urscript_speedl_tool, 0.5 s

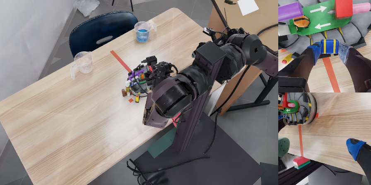R 281 949 802, -67 74 6, 67 57 47, 92. L 65 1022 715, -12 91 39, 94 -1 33, 28. Camera 1105, 0 85 53, 100 0 0

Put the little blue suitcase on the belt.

speedl(in_tool([-0.001, 0.000, -0.001, 0.00, 0.00, 0.00]), a=5) # right
rq_move(0) # right
speedl(in_tool([0.001, 0.004, -0.001, 0.01, 0.00, 0.00]), a=5) # left
rq_move(255) # left
